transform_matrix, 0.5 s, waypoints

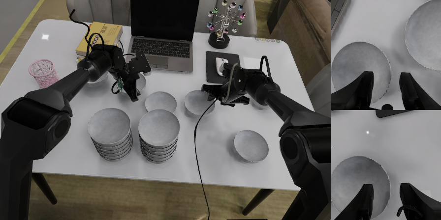R 458 -216 81, 37 11 -92, -16 -97 -18, 34. L 492 81 82, 29 -26 -92, -91 -38 -18, 34. Camera -9 1 691, 56 -5 -83, 2 -100 7
right matrix: 0.915 -0.156 0.372 0.458 -0.209 -0.972 0.108 -0.216 0.345 -0.177 -0.922 0.081; gripper: 0.034
left matrix: 0.304 -0.906 0.295 0.492 -0.888 -0.382 -0.257 0.081 0.345 -0.184 -0.920 0.082; gripper: 0.034

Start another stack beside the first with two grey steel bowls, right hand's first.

right matrix: 0.919 -0.153 0.364 0.457 -0.206 -0.972 0.110 -0.215 0.337 -0.176 -0.925 0.051
left matrix: 0.301 -0.911 0.283 0.492 -0.893 -0.373 -0.252 0.079 0.335 -0.177 -0.925 0.050
